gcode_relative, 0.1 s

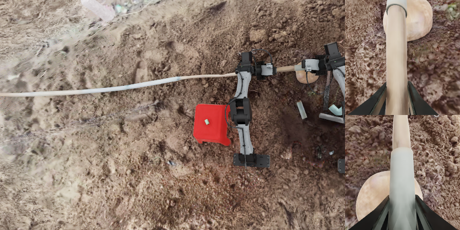R 509 -27 92, 14 68 -72, 98 3 21, 30. L 505 154 78, 17 -72 -67, -98 -4 -20, 24. Camera 23 -21 1811, 12 40 -91, 6 -91 -40

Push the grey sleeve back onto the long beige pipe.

T1 G91 G1 X0.4 Y0.7 Z-1.7 A0.1 B-0.2 C0.1 S0.0
T2 G91 G1 X0.8 Y-0.8 Z-2.0 A0.0 B0.0 C0.0 S0.0
